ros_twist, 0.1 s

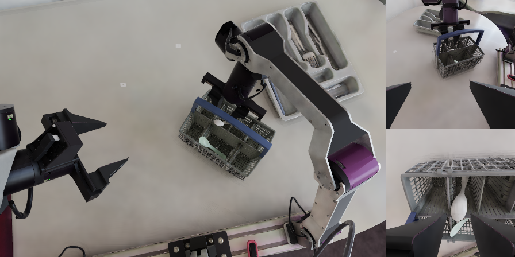R 331 -125 145, -25 28 -93, -72 -69 -1, 35. L 273 125 293, 28 -65 -70, -92 -40 1, 87. Camera 151 -11 761, 25 -5 -97, -19 -98 0

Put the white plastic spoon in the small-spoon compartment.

right_twist: {linear: {x: -0.012, y: 0.015, z: -0.041}, angular: {x: 0.00, y: 0.00, z: 0.00}}
right_gripper: {position: 0.036}
left_twist: {linear: {x: 0.000, y: 0.000, z: 0.000}, angular: {x: 0.00, y: 0.00, z: 0.00}}
left_gripper: {position: 0.087}
